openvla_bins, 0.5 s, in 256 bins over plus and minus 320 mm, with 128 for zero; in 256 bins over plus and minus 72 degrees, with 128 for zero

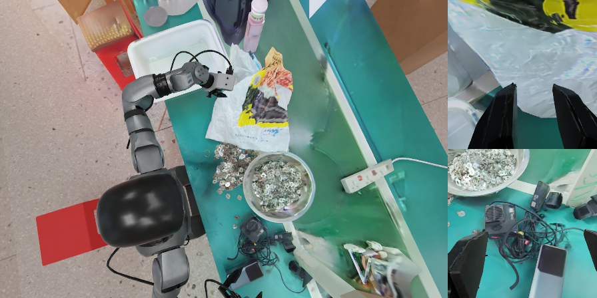R 75 390 603, 62 -41 68, 64 76 -13, 80. L 9 -211 762, 58 11 80, -20 98 1, 28. Camera 875, 0 -18 -98

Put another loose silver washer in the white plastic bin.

128 128 128 128 128 128 255 137 179 116 113 134 152 88
